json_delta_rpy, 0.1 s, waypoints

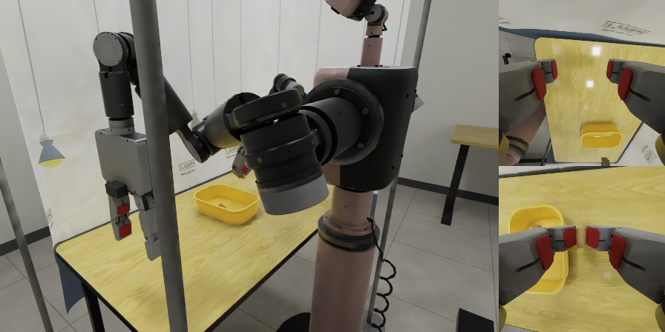R 512 -172 101, 37 12 -92, -3 -99 -15, 14. L 349 419 161, 2 -1 -100, 100 -2 2, 104. Camera -193 736 561, 55 -76 -34, -81 -59 0

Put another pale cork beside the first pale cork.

{"right": {"position": {"x": 11.4, "y": -29.3, "z": -0.4}, "rotation": {"roll": -0.6, "pitch": 0.2, "yaw": -1.7}}, "left": {"position": {"x": 0.5, "y": 0.1, "z": 0.6}, "rotation": {"roll": 0.0, "pitch": -0.1, "yaw": 0.1}, "grip": 1.00}}
